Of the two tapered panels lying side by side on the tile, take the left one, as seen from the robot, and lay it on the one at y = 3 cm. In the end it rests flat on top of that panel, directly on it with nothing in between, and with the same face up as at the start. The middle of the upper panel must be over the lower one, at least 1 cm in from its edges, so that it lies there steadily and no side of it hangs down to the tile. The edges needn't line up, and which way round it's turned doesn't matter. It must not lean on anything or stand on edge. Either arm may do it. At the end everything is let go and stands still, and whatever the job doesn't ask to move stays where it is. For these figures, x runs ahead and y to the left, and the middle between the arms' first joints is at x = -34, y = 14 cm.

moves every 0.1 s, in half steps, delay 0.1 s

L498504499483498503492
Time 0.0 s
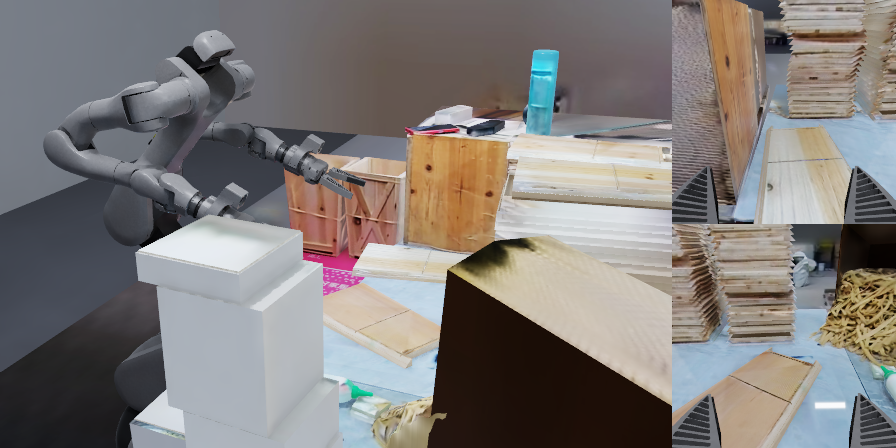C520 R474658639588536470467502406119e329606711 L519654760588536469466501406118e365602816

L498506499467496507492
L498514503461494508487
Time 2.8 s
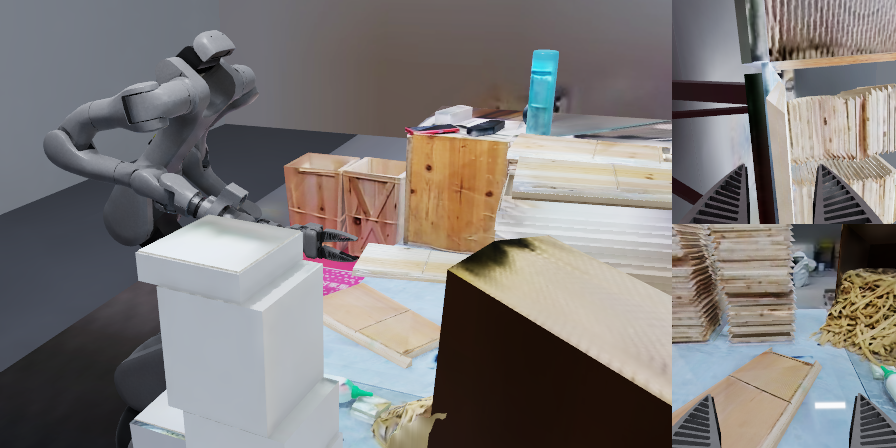C520 R474658639588536470467502406119e329606711 L517702758590501457498400494060e387634809

L502502497492500502500
hold
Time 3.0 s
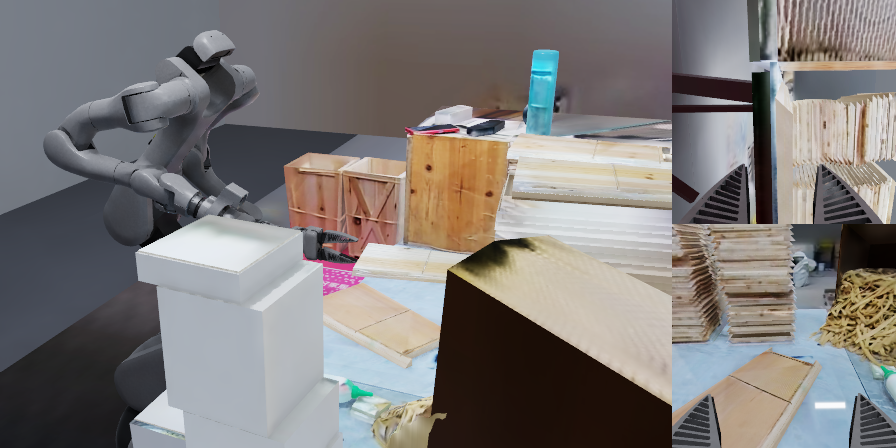C520 R474658639588536470467502406119e329606711 L517703757590500457500400499060e388635809

hold
hold
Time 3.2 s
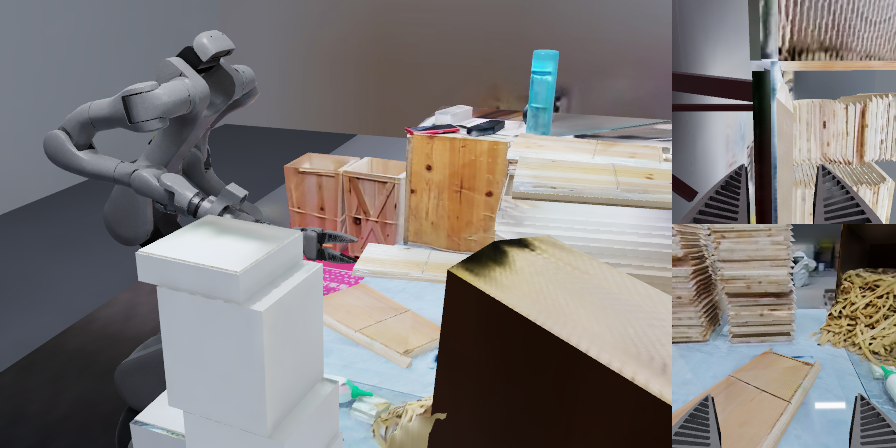C520 R474658639588536470467502406119e329606711 L517703757590500457500400499060e388635808

hold
L521498490
L539498480
L547496476498500499490
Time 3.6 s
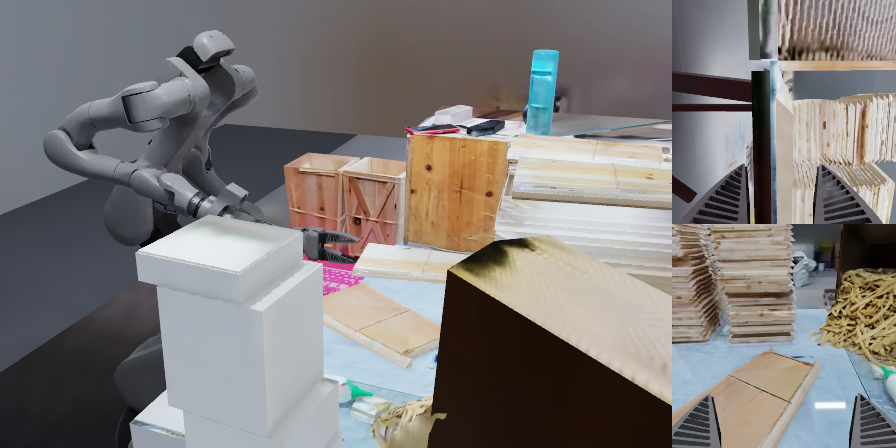C520 R474658639588536470467502406119e329606711 L519703756590500457500400499060e389636808

L542494477498500499490
L535498480500500500495
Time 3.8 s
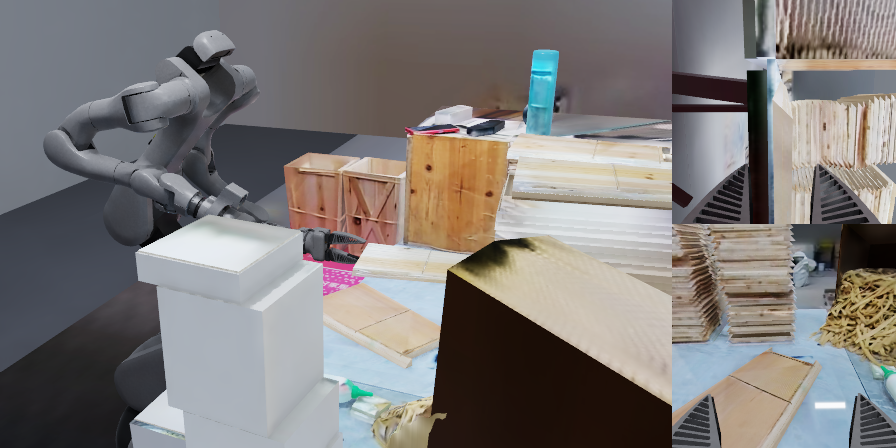C520 R474658639588536470467502406119e329606711 L524702754590500457500400500052e391638807

L527498484
L523498487
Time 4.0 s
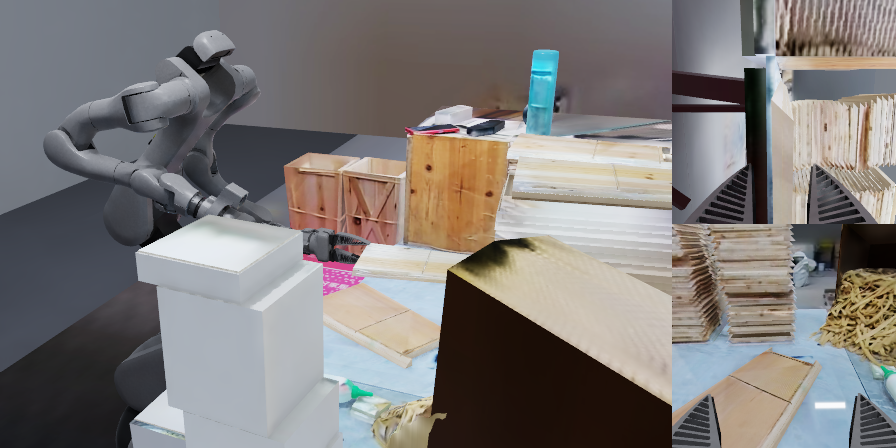C520 R474658639588536470467502406119e329606711 L527702753590500457500400500049e393639806

L517498489
L513500492500500500489
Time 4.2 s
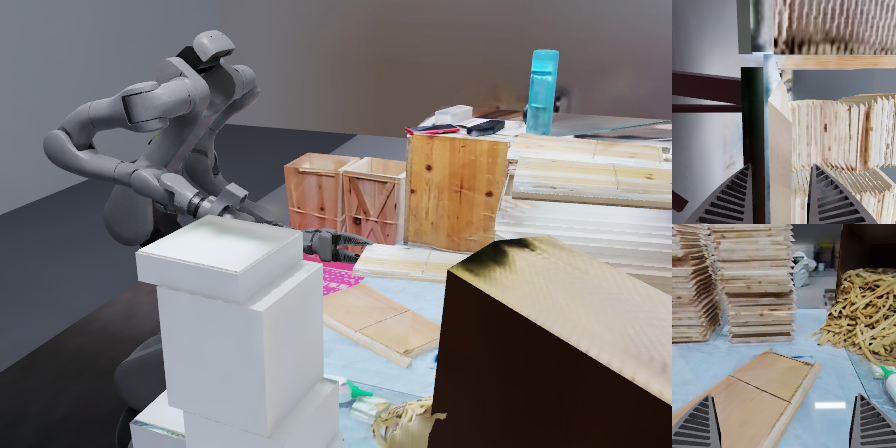C520 R474658639588536470467502406119e329606711 L529702752590500457499400500049e394640806

L510502492500500500489
L511502491500500500494
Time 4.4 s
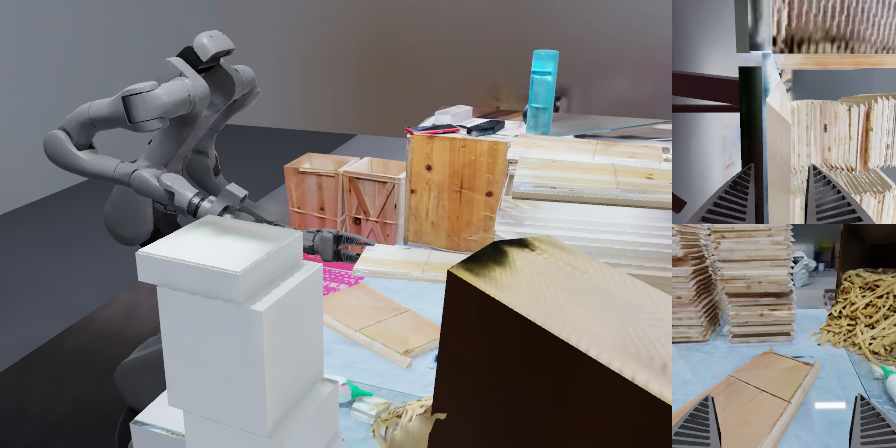C520 R474658639588536470467502406119e329606711 L530702751590499457499400500041e395640806

L513502492
L512502493
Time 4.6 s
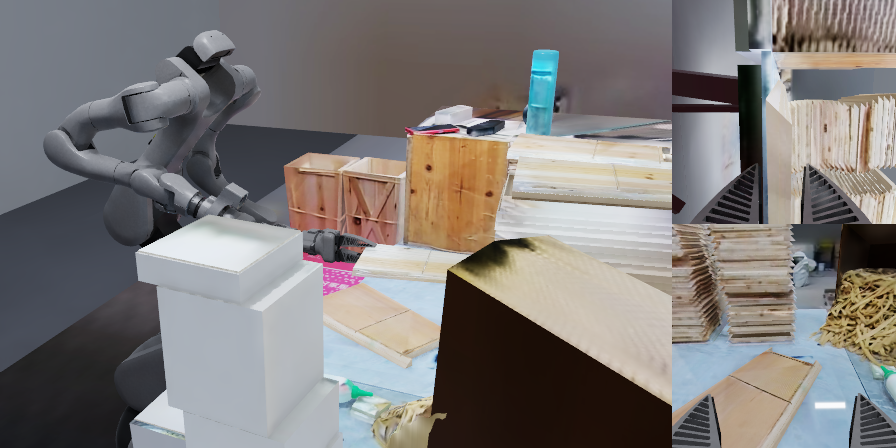C520 R474658639588536470467502406119e329606711 L531702751590499457499400500037e396641805

L509502494
L503502495502500501463
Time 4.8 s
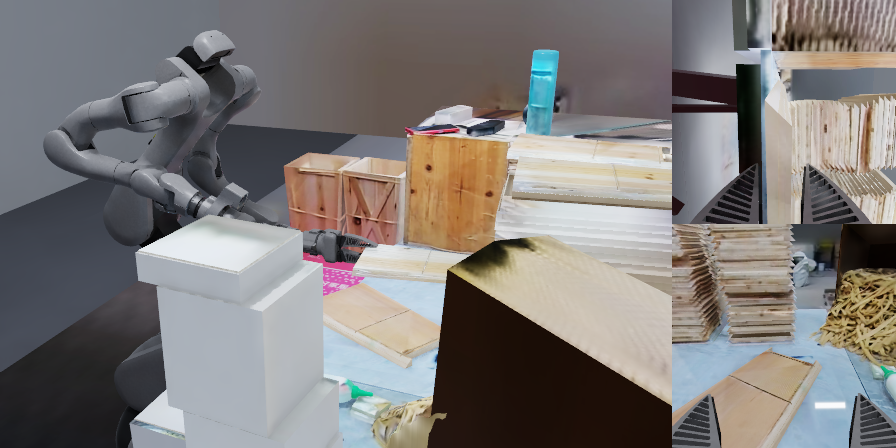C520 R474658639588536470467502406119e329606711 L532702750590499457499400500037e396641805

L501502498502500501463
L501500498500500500478
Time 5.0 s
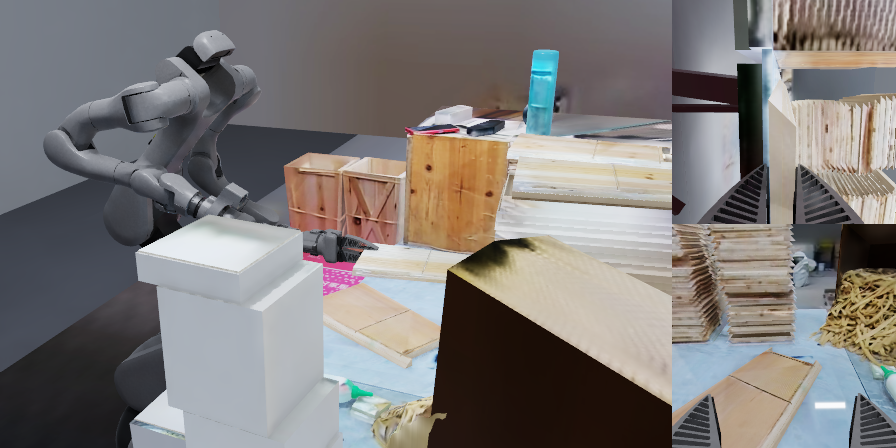C520 R474658639588536470467502406119e329606711 L533702750590500457500400500023e397642805

L498500499500500500478
L498500499500500500478
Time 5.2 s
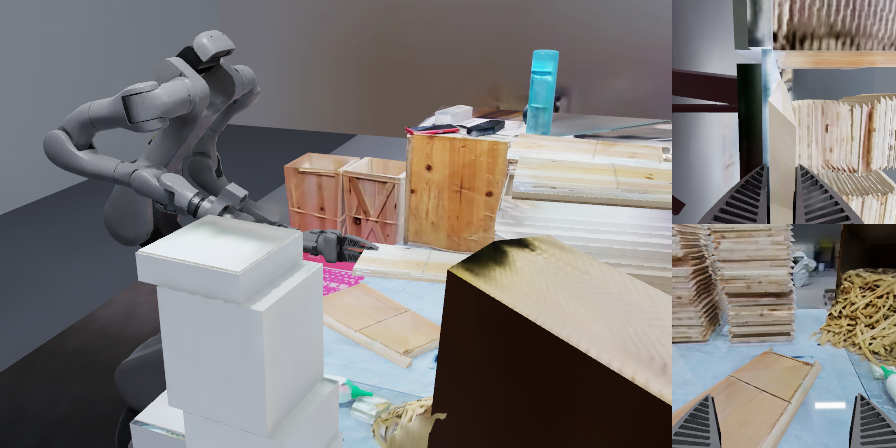C520 R474658639588536470467502406119e329606711 L533702750590500457500400500023e396641805

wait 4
L498476496
L496454492
L484430470
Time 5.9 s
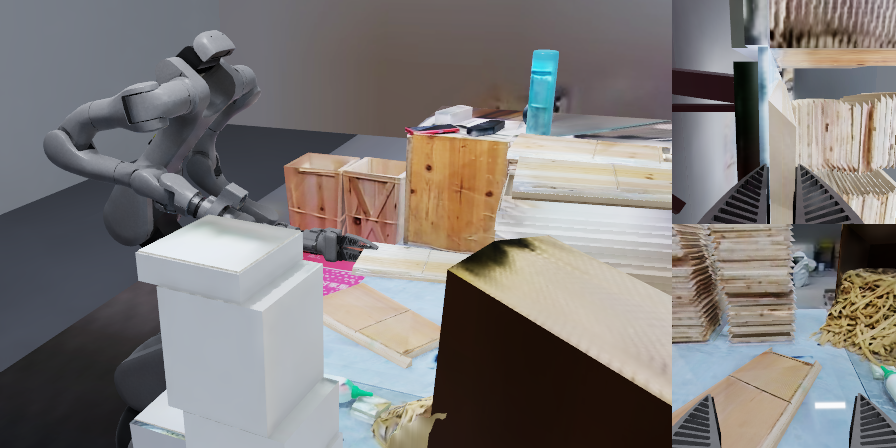C520 R474658639588536470467502406119e329606711 L532700749590500457500400499022e395640805

L472418448498504499490
L465438441498512499490e469474511
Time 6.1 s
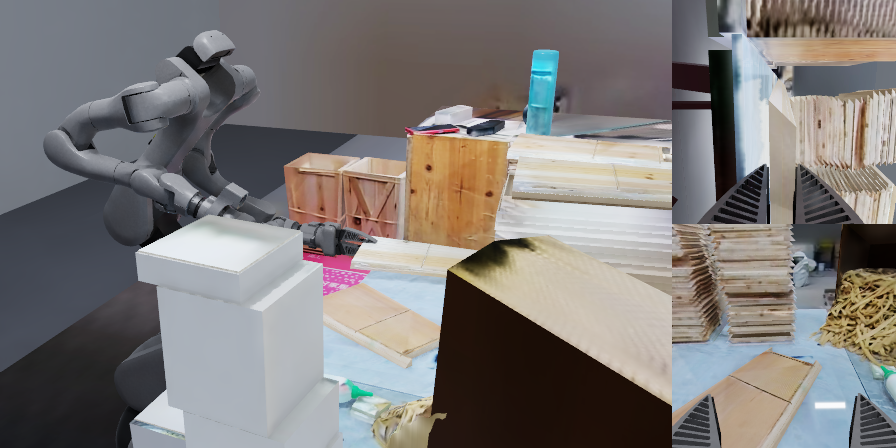C520 R474658639588536470467502406119e329606711 L531693745590500456500400500022e390638804

L464464442500516500490e489484524
L467480442500516500490
